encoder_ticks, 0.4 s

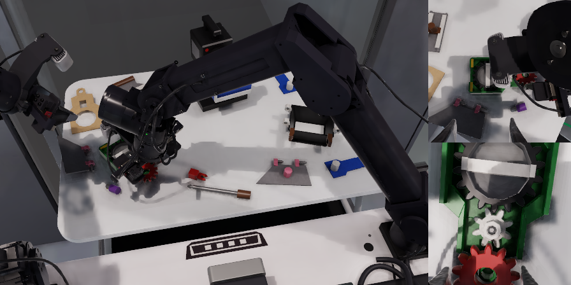R joints 62 129 94 -38 8 22, 252 115 29, 22 18 -96, 61 -79 -1, 49. L joints 9 67 57 -57 35 59, 270 234 201, 33 -55 -77, -86 -52 0, 42. Camera -271 78 698, 64 -12 -76, -19 -98 0
2758,3512,3118,1616,2137,2301,49,2148,2806,2697,1404,2449,2723,42

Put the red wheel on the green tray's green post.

2757,3524,3116,1622,2134,2303,38,2148,2806,2697,1404,2449,2723,41
